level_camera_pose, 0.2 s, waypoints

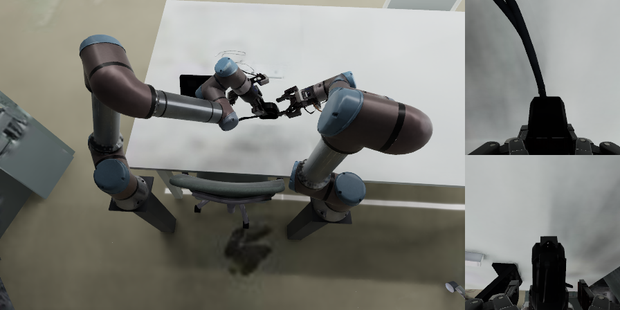R 207 960 701, -82 58 2, -2 0 -100, 70. L 143 969 700, 57 82 -2, 2 1 100, 45. Camera 1092, 0 90 43, 100 0 0
R552740425418558502498500400070 L536742425557582498502501600045

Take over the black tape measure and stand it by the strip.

R546744425418557501499500400070 L536742425557582498502500600006
